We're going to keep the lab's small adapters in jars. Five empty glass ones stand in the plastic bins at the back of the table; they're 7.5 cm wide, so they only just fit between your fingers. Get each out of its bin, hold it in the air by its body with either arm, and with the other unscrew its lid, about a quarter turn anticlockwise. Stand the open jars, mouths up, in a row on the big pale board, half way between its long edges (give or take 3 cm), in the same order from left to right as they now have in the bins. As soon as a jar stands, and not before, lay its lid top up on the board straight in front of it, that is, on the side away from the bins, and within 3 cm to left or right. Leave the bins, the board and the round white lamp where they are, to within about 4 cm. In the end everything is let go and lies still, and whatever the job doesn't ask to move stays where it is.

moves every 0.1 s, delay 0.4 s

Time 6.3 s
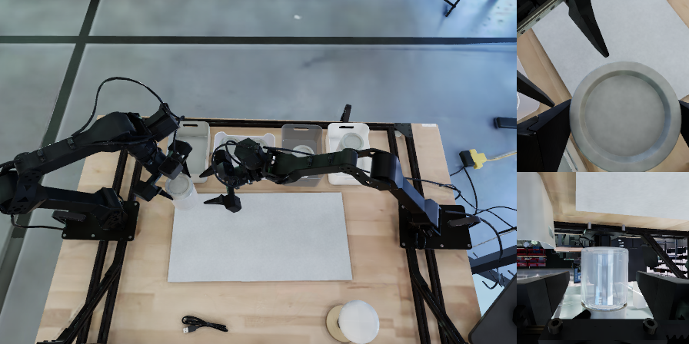C564 R460726345409536479522500402080 L449711340542587473446500416072

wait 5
R495499498
R490498496
R483497492499499500500
R479497490
R478499492
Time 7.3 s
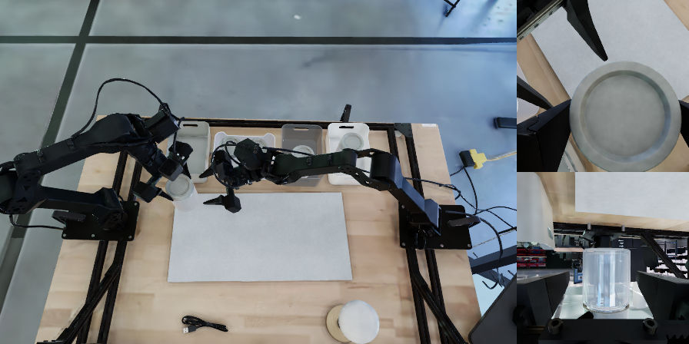C564 R459726344409536479522500402080 L449711339543586473445501416072

R479501493
R483501495
R487500497
R492500497
R494500498
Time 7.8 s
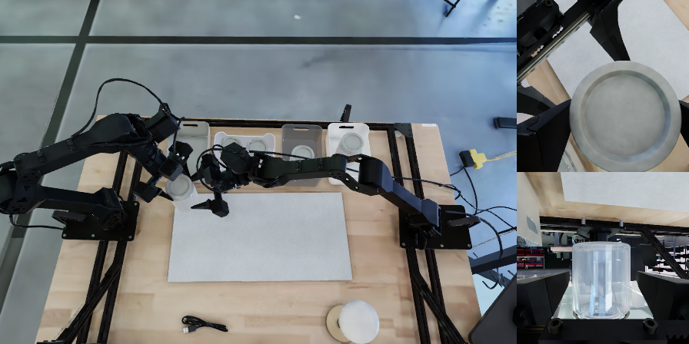C564 R450725341409535478523499403080 L449711339543586473445501416072

R497500499499500500483
R498500499499500500483
R500500500500500500489
R500499499500500500489
R500501499500500500489
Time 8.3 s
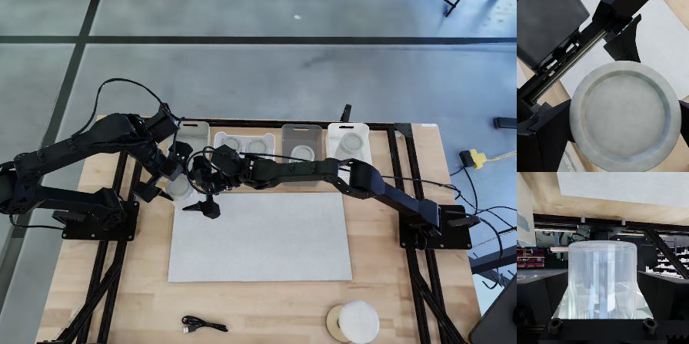C564 R445725340409536478523499403077 L449711339543586473445501416072

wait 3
R500500501500503500490 L500500501500496500490
R500501501500507500490 L500499501500492500490
R499501500500514500490 L500499501500484500490
R499500502499519500490 L500499501499477500490
R500500503499522500490 L501499501499473500490
R501500504499523500490 L501499502499473500490
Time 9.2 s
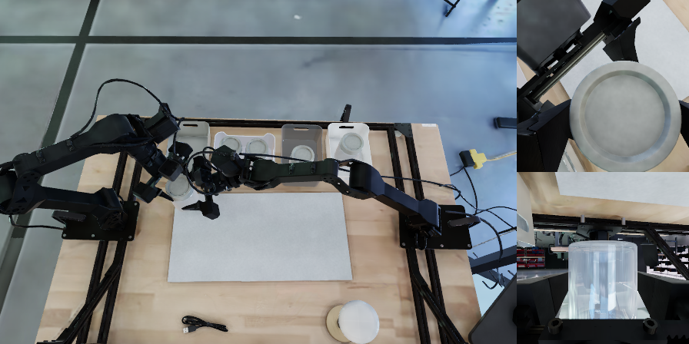C564 R445725340409535480521499402074 L449711339543586474447501415072

R501501502499523499490 L500500501499473500490
R500500503499523500490 L500499502499473500490
R501500503500523500490 L500498501499473500490
R501499503500523500490 L500498501499473499490
R501501502500517500490 L500497501499480499490
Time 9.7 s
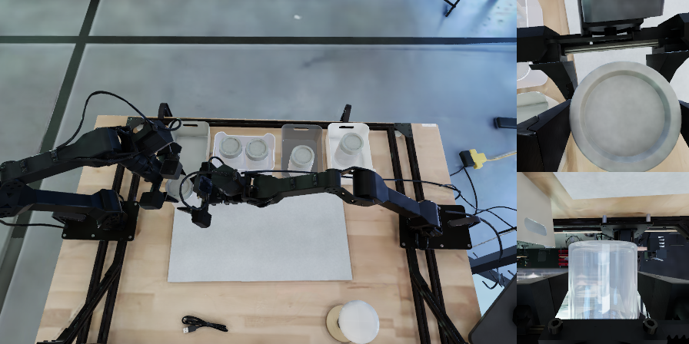C564 R445725340407535512487499401074 L449711339549587493485500401072

R500499503500511501490 L499498501500487500490
R500502502499504501490 L499495501500495501490
R500504500 L499493500
R500504501 L500493500
R499501501 L500497499
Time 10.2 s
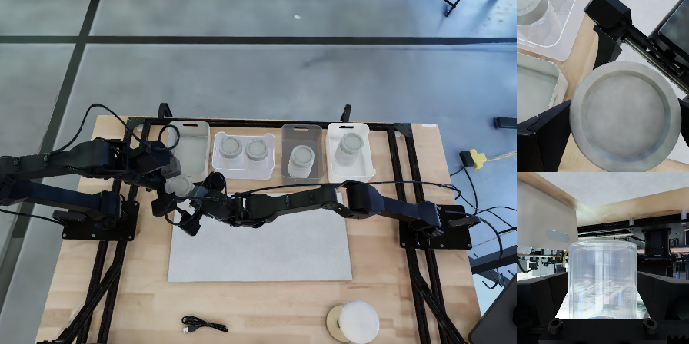C564 R445727341417536543454500411074 L450710340549586513526499404072

hold
R500497500
R500496501
R500497500
R500497500
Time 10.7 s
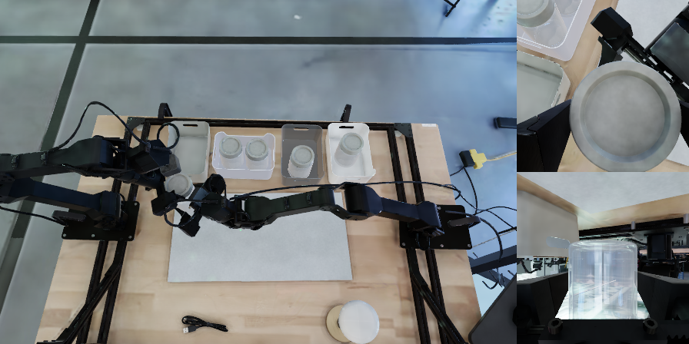C564 R445730341418537544453499412074 L450707340548587514529500404072

hold
hold
hold
R500501498501497500490 L500501492500497500490
R500504493501493500490 L500503485500493500490
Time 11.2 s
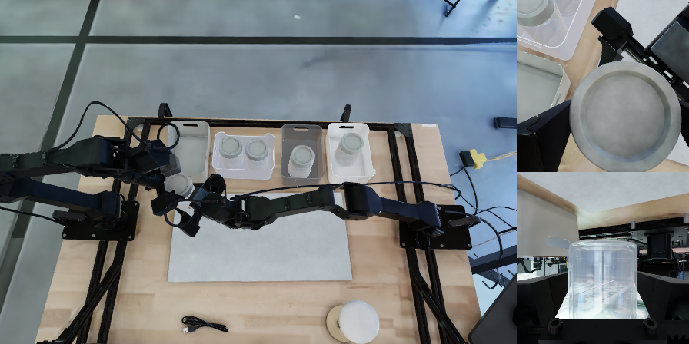C564 R445729341418536544453499412074 L450707340548587514529500404072

R500507489500487500490 L500506473499487500490
R499508486500482500490 L500508466499483500490
R500509482501477500490 L500508457498479500490
R500510482501476500490 L501509451498477500490
R500511480501474500490 L501509449499476500490
R500512478501474500490 L500510450499475500490
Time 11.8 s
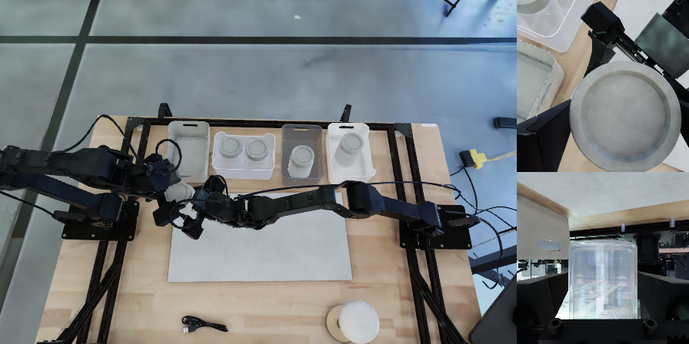C564 R445731337413536533464499407074 L449709333545587521540501409072

R501513476501473500490 L500514454499478501490
R502513477501472500490 L500519457499479500490
R501515481501476500490 L501531472499486500490
R501517484501481500490 L500542485500493500490
R501516492500490500490 L500544495
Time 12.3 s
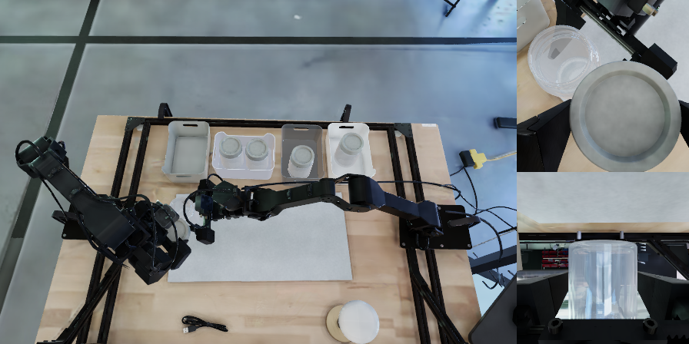C564 R445736328407536494506498400074 L449713309533587536573501432072

R501515497500496499490 L500541498
R500510499 L500529500
R499506499 L500520500
R500503499500500500514 L500509500
R500503501500500500506 L500503500
